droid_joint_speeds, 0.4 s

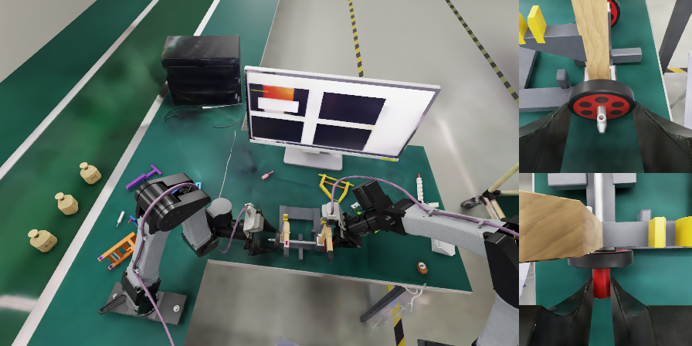R joints 42 112 70 -21 -36 -42, 259 -80 41, -12 68 -73, 99 9 -8, 16. L joints -35 120 27 80 49 12, 238 103 37, 9 -99 -15, -100 -8 -4, 59. Camera -141 80 869, 60 11 -79, 18 -98 0

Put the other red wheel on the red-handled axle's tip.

[-0.01, -0.01, 0.00, 0.02, -0.03, 0.03, 0.70, -0.01, 0.00, 0.02, 0.01, 0.01, -0.02, 0.20]
